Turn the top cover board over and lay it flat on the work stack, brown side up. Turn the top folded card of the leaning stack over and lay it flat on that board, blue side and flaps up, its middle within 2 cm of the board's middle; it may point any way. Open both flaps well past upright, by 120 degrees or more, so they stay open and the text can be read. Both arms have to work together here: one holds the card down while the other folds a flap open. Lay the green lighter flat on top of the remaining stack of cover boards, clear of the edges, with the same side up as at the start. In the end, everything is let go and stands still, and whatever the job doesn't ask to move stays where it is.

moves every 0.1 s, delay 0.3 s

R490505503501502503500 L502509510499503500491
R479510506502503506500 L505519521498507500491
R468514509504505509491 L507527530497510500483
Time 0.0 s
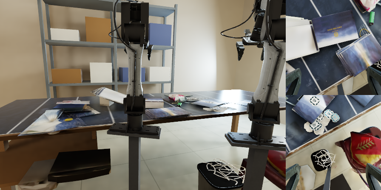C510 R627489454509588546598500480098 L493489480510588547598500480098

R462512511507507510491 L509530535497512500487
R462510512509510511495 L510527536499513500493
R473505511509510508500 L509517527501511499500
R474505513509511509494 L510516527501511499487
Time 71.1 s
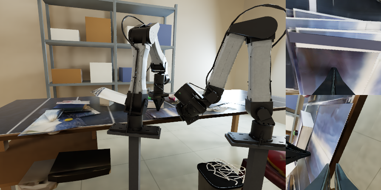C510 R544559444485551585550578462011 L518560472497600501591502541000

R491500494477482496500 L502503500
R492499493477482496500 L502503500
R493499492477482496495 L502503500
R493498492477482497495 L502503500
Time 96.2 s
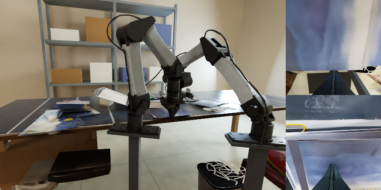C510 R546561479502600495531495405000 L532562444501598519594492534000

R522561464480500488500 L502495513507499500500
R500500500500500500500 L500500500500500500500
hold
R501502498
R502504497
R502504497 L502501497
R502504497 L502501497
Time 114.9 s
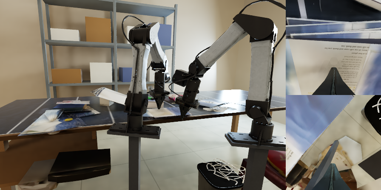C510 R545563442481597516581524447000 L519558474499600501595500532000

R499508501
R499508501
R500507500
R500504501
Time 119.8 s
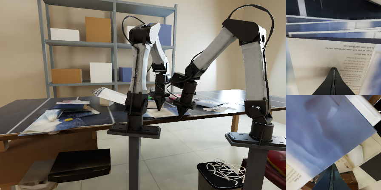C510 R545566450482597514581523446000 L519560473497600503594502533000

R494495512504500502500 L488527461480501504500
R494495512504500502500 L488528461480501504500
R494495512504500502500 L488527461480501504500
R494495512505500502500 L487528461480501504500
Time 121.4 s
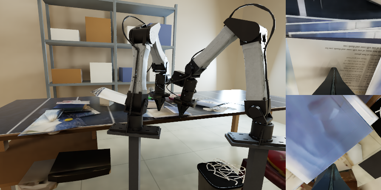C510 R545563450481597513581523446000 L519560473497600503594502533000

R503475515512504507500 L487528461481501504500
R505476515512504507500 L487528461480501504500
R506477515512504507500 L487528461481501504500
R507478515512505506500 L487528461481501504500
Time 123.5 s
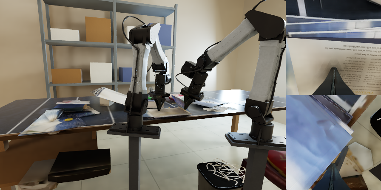C510 R552553452475592529575538445000 L519560473497600503595502533000

R500488517530507505500 L487528462481500504500
R501486517529508506500 L487528461481501504500
R510480520522507505500 L487528461481501504500
R519474522514507504500 L487528462481501504500
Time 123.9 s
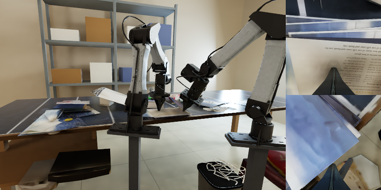C510 R550555452474584548576548457000 L519560473497600503595502533000

R533474526505505501500 L487528462481500504500
R541477528497503499500 L487528461480500504500
R543489524492500498500 L486528460480501505500
R537500514488495498500 L486528459480501505500
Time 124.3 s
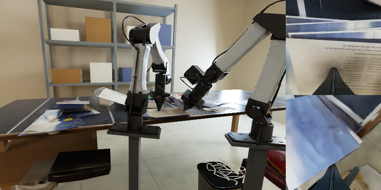C510 R552554455473576559574556462000 L519560474497600503594502533000

R500500500500500500500 L500500500500500500500
R500500500 L500500500
R493496497 L500500499
R506498500
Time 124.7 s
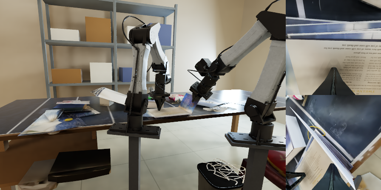C510 R568547469479576561569556454000 L519560474497600503594501533000

R502500496
R497501494
R496501493
R498504493496496501534 L500501499499500500540
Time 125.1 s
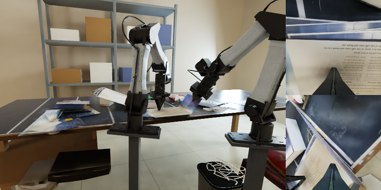C510 R567546470479574563569557456000 L519560474498600504594501533000

R502507495494494500534 L500501499499500500540
R504511495492492500500 L501501499499500499536
R506515495489490499481 L506502502500500497512
R507521492487489499466 L507502502500500497507
R507523491487489499475 L508502503501500496500
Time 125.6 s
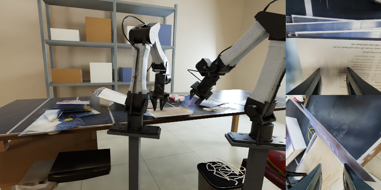C510 R567546470477575562570557457033 L518559473494600502594505533040

R510527489487491499500 L509502503501501496500
R511529488488493499500 L509502503501501495500
R507508488491494500500 L509498505502501495500
R502487489493495500500 L510494506504501494500
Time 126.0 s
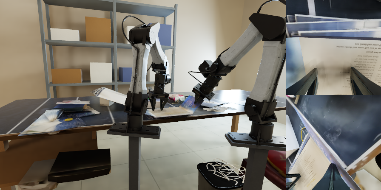C510 R571550472474580555573553457000 L517559472493600502594506533049

R498466490495496501515 L510481506504501494500
R497455491497497501515 L510469506504501494500
R499456487496498501533 L504456506508501496500
R501464483493499500522 L498446505512500498500
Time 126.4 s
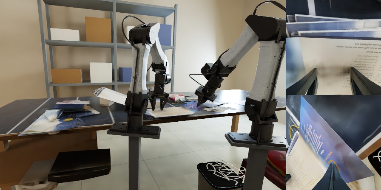C510 R574549472473583549576549457003 L518559472495600502594504533049

R501475481492499499525 L489447501516500501500
R502480481491499499514 L483451500519500504500
R502490481492499500508 L480460501519500506500
R501497483493499500500 L480470500517499507500
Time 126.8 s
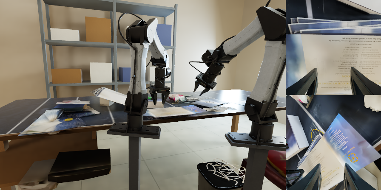C510 R573534474472581551575552459038 L519549473499600509594498533050

R501503484494499500500 L481478500513499507500
R500503487495499500500 L484482501511499506500
R500501489496499501500 L488485503509499504500
R500501490497499501500 L490486503509499504500
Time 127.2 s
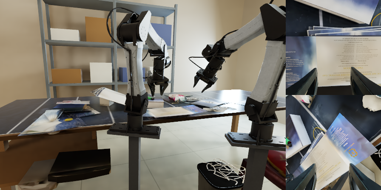C510 R573530472473583548576549457049 L515537472496596526595495531050

R499500492 L490486502509500503500
R500500494 L490486502509500503500
R500502496 L490484503509499503500
R500503498 L491484505509499503500
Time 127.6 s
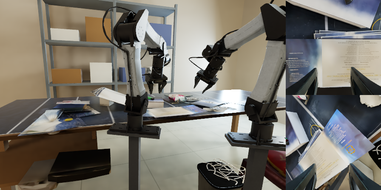C510 R573530470472584546576549457049 L513534472494595532595496532050

R500503499 L492487504508500503500
R500503499 L494489504507500503500
R500503499 L495491504506500502500
R500503499 L496492504505500502500
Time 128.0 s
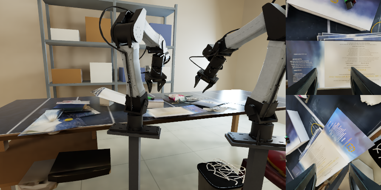C510 R573530469472584546576549457049 L511532471493593536595495532050

R500503499 L496493504505500502500
R500502500 L496492504505500502500
L497493504504500501500
L498495504
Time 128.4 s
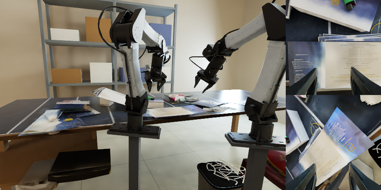C510 R573530469472584546576549457049 L511531471492592537595495532050

L499497503
L500498503
L500499502
L501499502
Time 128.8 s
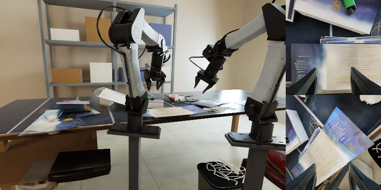C510 R573530469472585545576549457049 L510530472491591540595496532050

L501499501
hold
hold
hold
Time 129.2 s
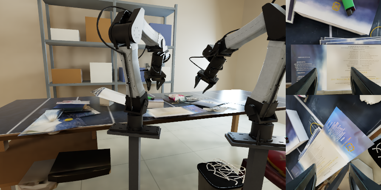C510 R573530469472585545576549457049 L510530472491591541595496531050

hold
hold
hold
hold
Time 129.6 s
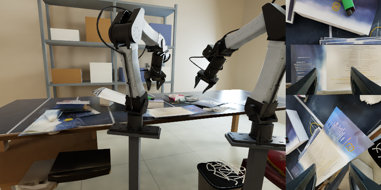C510 R573530469472585545576549457049 L510530472491591541595496531050

hold
hold
hold
hold
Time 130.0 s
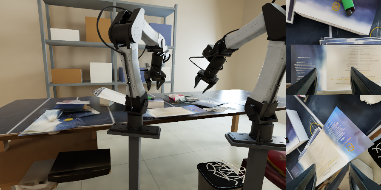C510 R573531469472585545576548457049 L510530472491591541595496531050

hold
hold
hold
hold
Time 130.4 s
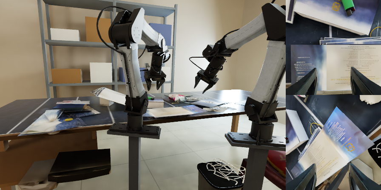C510 R573531469472585545576548457049 L510530472491591541595496531050

done
